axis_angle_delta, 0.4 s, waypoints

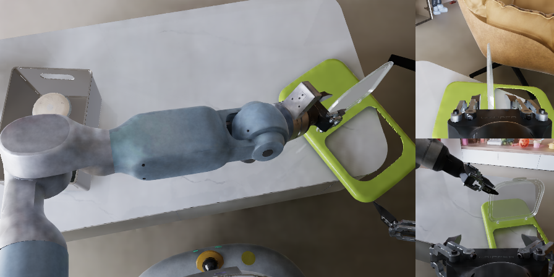R 195 -386 242, 78 23 -59, 27 -96 -1, 104. L 410 -346 192, 30 -74 -60, -91 -42 7, 43. Camera 117 2 1016, 31 -6 -95, -19 -98 0

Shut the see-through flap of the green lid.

right position: 0.0 0.0 0.0; rotation: -0.56 0.83 -0.03 0.1
left position: 1.1 -1.8 -1.6; rotation: -0.15 -0.53 0.84 0.6; gripper: 3.5
